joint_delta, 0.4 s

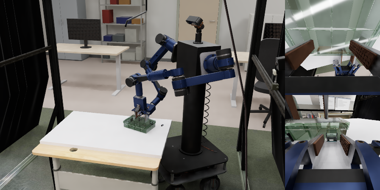R joints 117 -73 91 111 59 119, 372 -67 17, 78 59 -22, 60 -80 0, 40. L joints 5 89 -49 77 -70 84, 380 11 50, -11 -9 -99, 60 -80 1, 75. Camera 980 1676 882, -32 -88 -34, -94 34 0

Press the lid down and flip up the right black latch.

R506498496505496501502 L501502500503498497500
